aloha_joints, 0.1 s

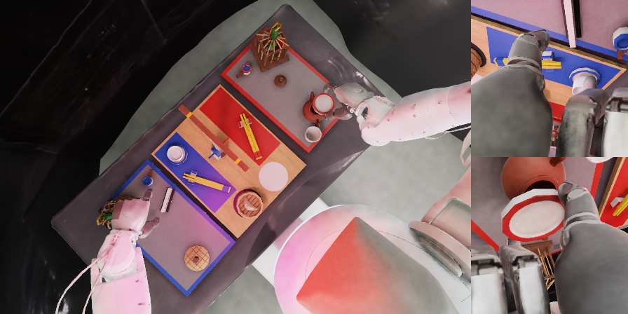R joints 148 -42 -106 128 -36 -48 -26, 353 -353 108, 15 15 -98, -67 74 1, 69, tips -56 -55 201, -56 -140 201, -25 -78 96, -5 -80 91, 13 -87 81. L joints 126 -46 -69 84 -83 -11 21, 498 288 151, 0 0 -100, 90 -44 0, 62, tips -54 60 199, -54 133 199, -27 76 99, -5 79 94, 13 84 84. Camera 381 40 1010, 6 -6 -100, -69 -73 0
[2.200, -0.803, -1.203, 1.466, -1.456, -0.185, 0.358, 0.65, -0.054, 0.060, 0.199, -0.054, 0.133, 0.199, -0.027, 0.076, 0.099, -0.005, 0.079, 0.094, 0.013, 0.084, 0.084, 2.590, -0.739, -1.853, 2.226, -0.635, -0.838, -0.450, 0.73, -0.056, -0.055, 0.201, -0.056, -0.140, 0.201, -0.025, -0.078, 0.096, -0.005, -0.080, 0.091, 0.013, -0.087, 0.081]

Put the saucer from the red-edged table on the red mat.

[2.200, -0.803, -1.203, 1.466, -1.456, -0.185, 0.358, 0.67, -0.054, 0.061, 0.199, -0.053, 0.133, 0.199, -0.027, 0.076, 0.099, -0.005, 0.079, 0.094, 0.013, 0.084, 0.084, 2.477, -0.677, -1.665, 2.148, -0.640, -0.763, -0.457, 0.64, -0.057, -0.055, 0.201, -0.056, -0.141, 0.201, -0.025, -0.078, 0.096, -0.005, -0.080, 0.091, 0.013, -0.087, 0.081]
